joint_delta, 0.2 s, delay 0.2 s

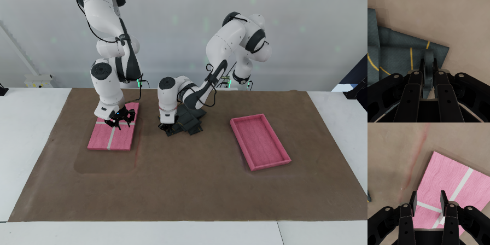R joints 9 1 0 -121 -1 121 -10, 534 -313 139, 0 1 -100, 37 -93 -1, 42. L joints -37 35 -18 -91 13 125 -99, 474 -98 21, 1 -1 -100, 68 -74 2, 12. Camera 1056 -56 894, -58 4 -81, 2 100 3

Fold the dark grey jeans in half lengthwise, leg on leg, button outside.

R500500500500500500500501 L499343510256528758395488
